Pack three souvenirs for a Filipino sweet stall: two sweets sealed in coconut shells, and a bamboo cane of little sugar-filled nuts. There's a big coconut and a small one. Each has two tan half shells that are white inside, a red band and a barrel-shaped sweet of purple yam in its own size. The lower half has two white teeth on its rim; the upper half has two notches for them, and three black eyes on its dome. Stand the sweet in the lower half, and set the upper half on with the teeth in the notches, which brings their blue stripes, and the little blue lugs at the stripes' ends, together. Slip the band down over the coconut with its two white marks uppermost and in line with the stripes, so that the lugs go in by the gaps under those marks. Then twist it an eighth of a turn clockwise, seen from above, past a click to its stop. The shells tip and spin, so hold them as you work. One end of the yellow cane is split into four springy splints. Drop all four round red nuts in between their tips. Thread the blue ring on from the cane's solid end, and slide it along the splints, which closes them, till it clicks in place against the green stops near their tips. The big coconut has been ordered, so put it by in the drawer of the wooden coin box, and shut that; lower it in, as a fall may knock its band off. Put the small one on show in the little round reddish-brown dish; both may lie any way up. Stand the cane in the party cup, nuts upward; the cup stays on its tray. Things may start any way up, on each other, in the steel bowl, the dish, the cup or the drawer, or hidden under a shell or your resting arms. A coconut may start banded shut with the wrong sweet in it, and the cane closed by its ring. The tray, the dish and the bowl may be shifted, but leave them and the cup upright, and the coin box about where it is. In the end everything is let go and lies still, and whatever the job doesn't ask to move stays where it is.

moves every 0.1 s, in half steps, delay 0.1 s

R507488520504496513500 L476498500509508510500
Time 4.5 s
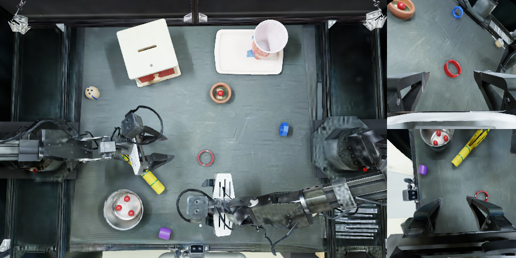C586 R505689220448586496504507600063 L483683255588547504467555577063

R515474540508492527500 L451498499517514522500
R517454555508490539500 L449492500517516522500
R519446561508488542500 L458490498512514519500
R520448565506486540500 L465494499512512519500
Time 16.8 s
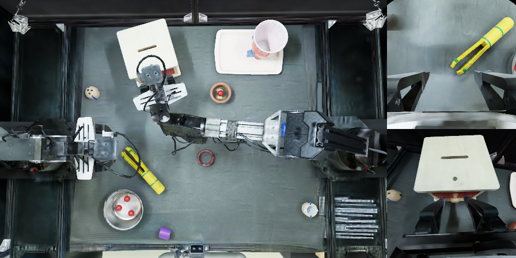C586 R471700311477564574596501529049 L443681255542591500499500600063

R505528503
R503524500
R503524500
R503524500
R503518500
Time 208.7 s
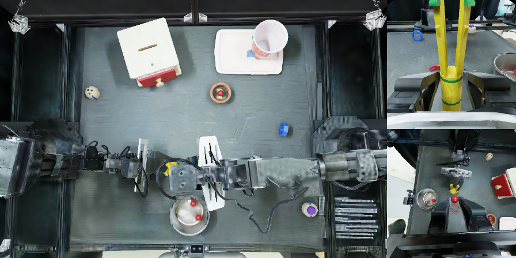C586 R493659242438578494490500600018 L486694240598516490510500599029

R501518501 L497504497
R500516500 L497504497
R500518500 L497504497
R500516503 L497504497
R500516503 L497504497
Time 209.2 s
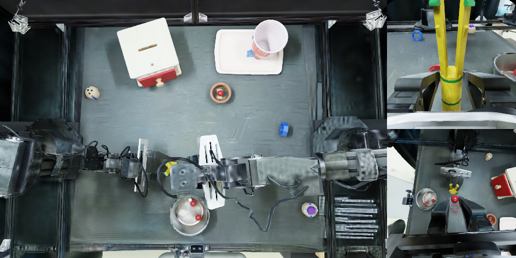C586 R493659242438578494490500600018 L486694240598516490510500599029

R500514500 L497504497
R499512501 L497504497
R499510501
R499506501 L497504497
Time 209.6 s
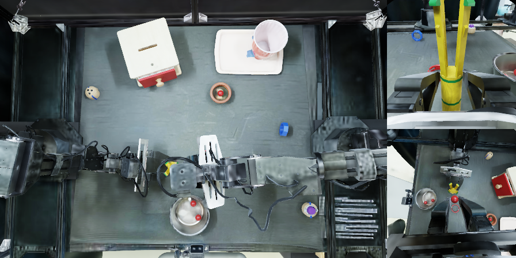C586 R493661243439579494491500600018 L486694240598516490510500599029

L497504497
hold
L497502497
L499504499
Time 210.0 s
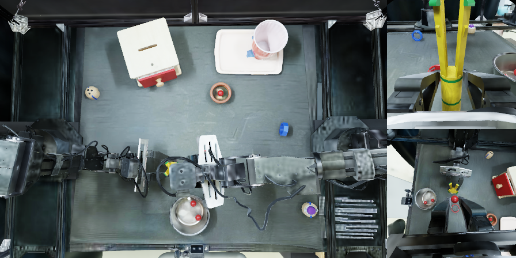C586 R493661243439579494491500600018 L486694240598516490510500599029

L497502497
R485500498 L497504497
R472504498 L497506497
R465496497 L497502497
R468492497 L496504498
R475492499 L497504497
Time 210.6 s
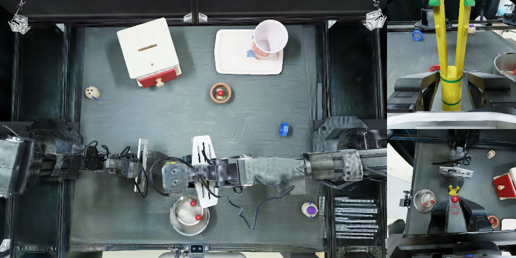C586 R489664242440580494491500600018 L486694240598516490510500599029

R478494496
R479496497 L497504500
R480494499 L497504497
R479492497
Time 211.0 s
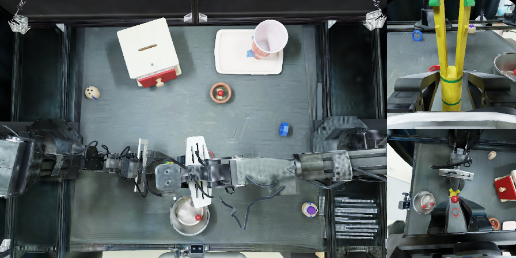C586 R487665242440580495491500600018 L486694240598516490510500599029

R482492498
R486488499
R492486500 L497502497
R492484500 L497502497
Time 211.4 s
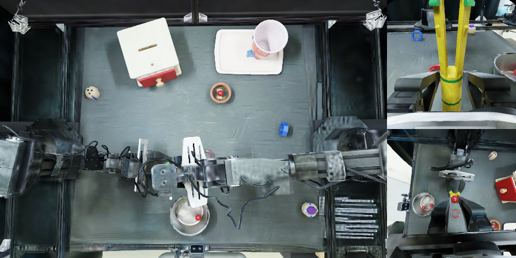C586 R485666242440580495491500600018 L486694240598516490510500599029

R492484500 L497504497
R493484498 L496504498
R494486500
R497492500 L497502497
